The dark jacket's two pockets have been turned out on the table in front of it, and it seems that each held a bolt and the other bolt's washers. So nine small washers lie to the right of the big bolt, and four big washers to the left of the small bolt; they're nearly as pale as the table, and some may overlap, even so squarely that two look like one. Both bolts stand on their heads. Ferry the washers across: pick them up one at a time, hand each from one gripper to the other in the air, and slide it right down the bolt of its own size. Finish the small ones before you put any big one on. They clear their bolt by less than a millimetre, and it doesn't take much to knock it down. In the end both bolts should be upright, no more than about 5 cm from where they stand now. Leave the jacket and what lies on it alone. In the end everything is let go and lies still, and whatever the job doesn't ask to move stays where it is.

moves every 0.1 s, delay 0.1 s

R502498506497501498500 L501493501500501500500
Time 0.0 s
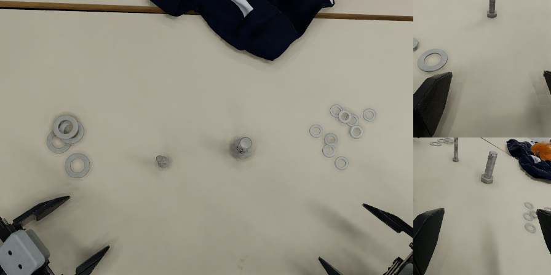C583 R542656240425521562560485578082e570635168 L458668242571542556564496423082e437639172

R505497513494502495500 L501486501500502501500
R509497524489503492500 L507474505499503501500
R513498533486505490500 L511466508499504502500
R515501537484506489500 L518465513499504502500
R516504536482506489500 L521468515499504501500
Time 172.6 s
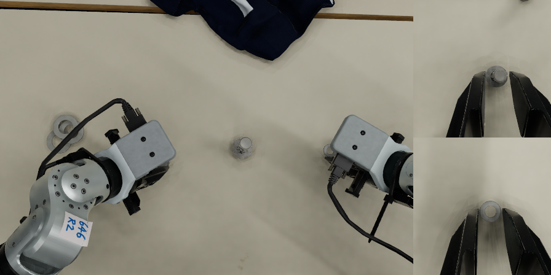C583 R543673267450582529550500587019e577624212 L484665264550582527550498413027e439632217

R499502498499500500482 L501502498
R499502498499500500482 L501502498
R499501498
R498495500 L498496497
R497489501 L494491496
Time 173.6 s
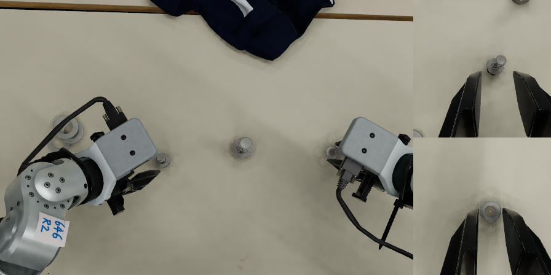C583 R542665265442576530547501588019e579622209 L480659262559578522551486415026e436630216

R486459504517494515490 L498478500487498479509
R484460504517493515490 L501478502487498479506
R484462503517494515490 L503477503487498478500
R482463503517494515490 L505478504487498478500
R480465501516494515490 L507478504487498478500
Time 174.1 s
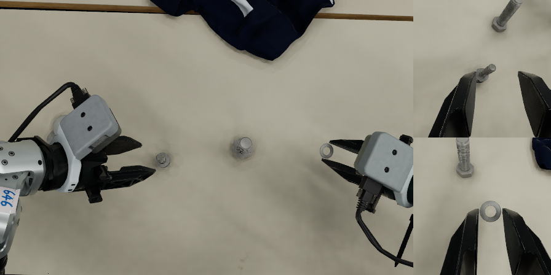C583 R536652265424554537540493591019e581623204 L480651263579560512545456422035e436628217

R479465501516494515490 L508479505488498478500
R478467501516494515490 L509479505488498478500
R477469500516494515490 L511480505487499478500
R477471500516494514490 L511480505487498478500
R476473501515494514490 L512482505487498478500
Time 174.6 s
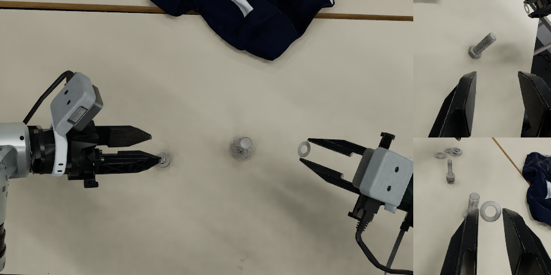C583 R526641264412528537534484593019e579629202 L484644266594534507530432433035e440628221

R475475501515494514490 L513481505487498478500
R474478502515494514490 L513481505488498478500
R474481502515495513490 L513482505488498478500
R473484504515495513490 L514482504488499477500
R472486505515494513490 L515482504488499477500e510500506
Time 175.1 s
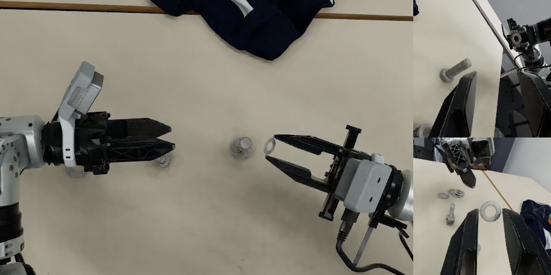C583 R514633265405500533532474591018e571637205 L490639268600505507508415448035e445630224

R475492506514494513490 L516483504488499478500e509503504
R479495505514494513490 L517484503488498478500
R486499504514495513490 L518485502488498478500
R490499503514494512490 L516485501488498479500
R495499502510496508490 L510488501492499485500
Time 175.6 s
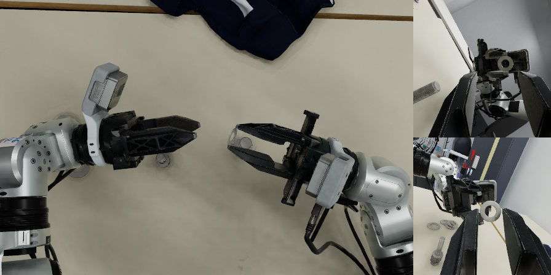C583 R505631267406474522531464588018e560643211 L498634269596475512481409464035e450633225

R498499501508497506490 L508490499494499488500
R499497500507498506490 L508492497495499490500
R498495500507498506490 L510492495496500490500
R500495500505499504490 L507490496499501493500
R500494500504499502490 L507491496500501496500
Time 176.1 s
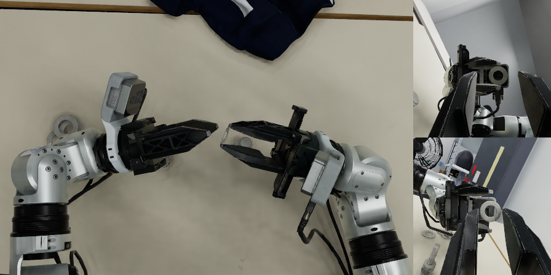C583 R504633267408466517531461587018e553644215 L501633269592464517470409470035e453637223

R499494500503499502490 L506493496
R499493500503500502490 L507492495
R499494500 L506493496
R499495499 L506493496
R499496499 L504494496
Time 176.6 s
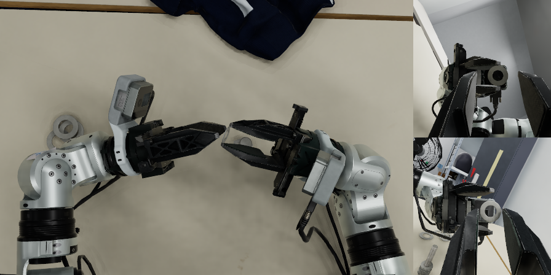C583 R504632267408464517531459586018e553644215 L503632268592464517470409470035e455639222

R499497499 L504494496
L503494497
L502494497
L502495497
L502495497
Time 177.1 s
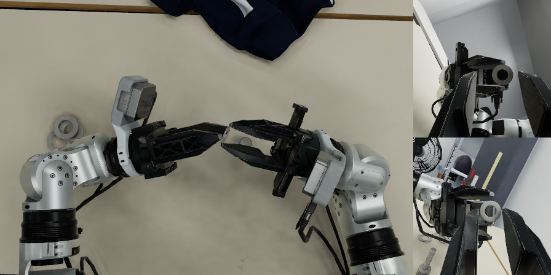C583 R504631267408463516532459585018e553644215 L504632268592463517470410470035e455639222

L502497498
L501498499
hold
hold
hold
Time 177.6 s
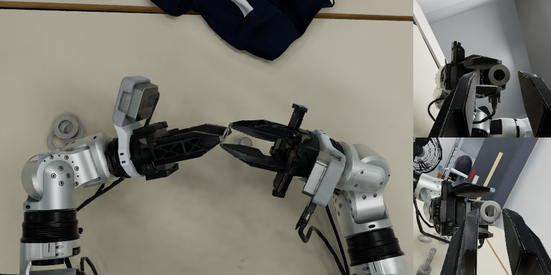C583 R504631267408463516531459585018e553644215 L504631267591462516468410470035e455639222

hold
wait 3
L500500500500500500464
L500500500500500500464
L500500500500500500479
L500501500500500501482
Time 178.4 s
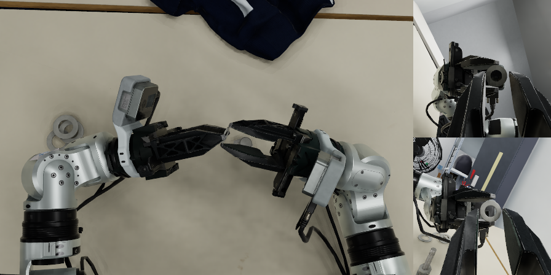C583 R504631267408463516531459586018e553644215 L504631267591462516467410470018e455639222

L500501500500500501482
L500501500500500501482
R501500500500500500514
R501500499500499500508
R502500499498499500505 L497500501503499503490
R503500499496499500500 L493497502506498504490
R505500498492497501500 L486496503510497508490
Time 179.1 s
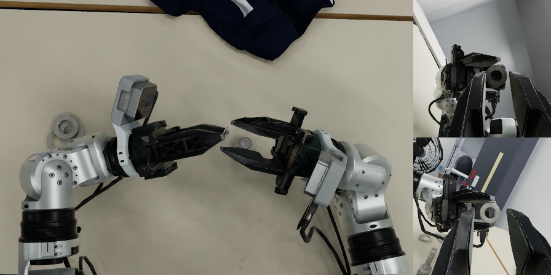C583 R505630267408464516530460587026e554644215 L502631268592466516472410466018e453638221

R505501497489495502500 L482496502512496510490
R506500497484493504527 L479499501514495511490
R506500497480492505527 L480501498515496510490
R507501497478491505515 L479505496514496511490
R506501497478491505500 L480507495514496511490
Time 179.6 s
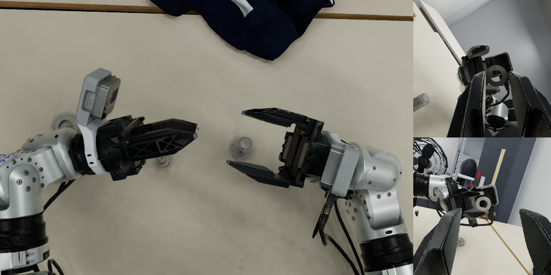C583 R507630266408464515522484596052e558643214 L493631268596479517491415448018e446637219

R507501497477491505500 L481508494514496511490
R507501497477491505500 L481509494515496511490
R507500498477490505500 L482510494515495511490
R507501498477491505500 L482511494515495511490
R507501499477491505500 L482512494515495511490
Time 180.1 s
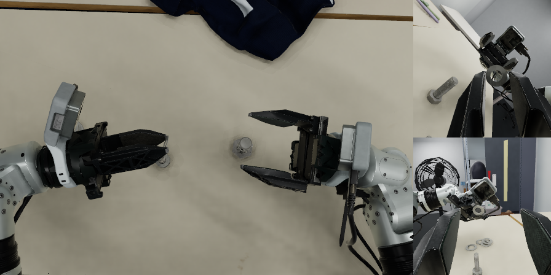C583 R510630265408464515509518598052e562641213 L485636264598493520509426433018e440637212

R507500500478491506500 L482511495516495511490
R507501502478491506500 L483513495516495512490
R508501504478491505500 L483513495517495512490
R507502506478491505500 L484515495516495512490
R505503507477492505500 L486516496516494512490
